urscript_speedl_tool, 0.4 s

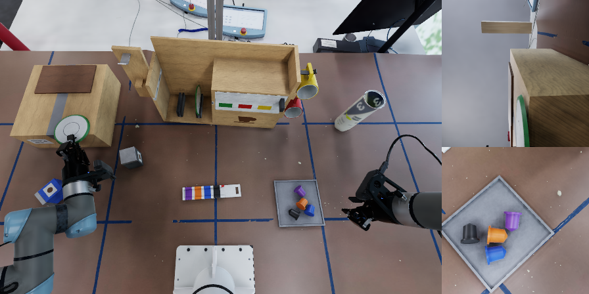R 412 658 50, -14 98 11, 64 0 77, 43. L -500 671 270, -36 9 93, 3 100 -8, 16. Camera 811, 2 94 34, 100 -2 0

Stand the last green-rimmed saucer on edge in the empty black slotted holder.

speedl(in_tool([0.000, 0.000, 0.000, 0.00, 0.00, 0.00]), a=5) # right
rq_move(129) # right
speedl(in_tool([0.001, 0.000, 0.000, 0.00, -0.01, 0.00]), a=5) # left
rq_move(255) # left
